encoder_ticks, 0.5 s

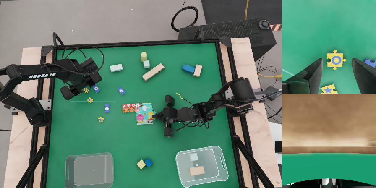R joints 11 116 21 68 15 8, -25 -73 10, 10 90 -43, -99 12 0, 0. L joints 33 91 45 -44 0 -88, 127 256 18, 1 -1 -100, 51 -86 1, 37. Camera -204 -12 971, 29 0 -96, -5 -100 -1
2175,3371,2290,2825,2221,2138,0,2420,3080,2562,1546,2043,1042,37

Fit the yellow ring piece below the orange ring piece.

2177,3371,2288,2812,2222,2138,0,2420,3094,2554,1565,2043,1045,37
